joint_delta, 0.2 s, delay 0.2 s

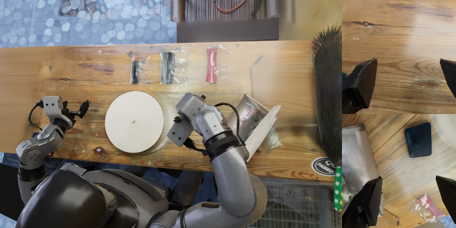R joints -119 -57 105 -1 18 -22 70, 269 -85 91, 0 -1 -100, 29 96 -1, 69. L joints 38 42 65 -47 -100 62 38, 164 328 52, 70 29 -65, 40 -92 1, 79. Camera 221 -146 708, 5 22 -97, 39 -90 -19

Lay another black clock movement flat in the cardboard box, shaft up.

R506517493499491470491501 L527457549507496495497501
